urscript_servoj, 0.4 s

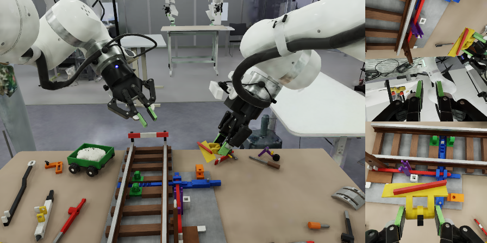R joints 21 7 -6 -109 37 110 -97, 530 -129 173, -17 54 -83, 98 17 -10, 46. L joints -62 25 60 -84 -60 73 -28, 505 59 272, -41 -57 -71, 51 -79 34, 21. Camera -108 -34 557, 90 1 -43, 1 -100 -1
servoj([0.3633, 0.1300, -0.1099, -1.8989, 0.6379, 1.9237, -1.6870]) # right
rq_move(114) # right
servoj([-1.0859, 0.4446, 1.0405, -1.4623, -1.0487, 1.2740, -0.4824]) # left
rq_move(191) # left

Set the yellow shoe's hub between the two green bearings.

servoj([0.4014, 0.1161, -0.0642, -1.8873, 0.6715, 1.9064, -1.6728]) # right
rq_move(239) # right
servoj([-1.0823, 0.4427, 1.0368, -1.4615, -1.0465, 1.2727, -0.4858]) # left
rq_move(189) # left
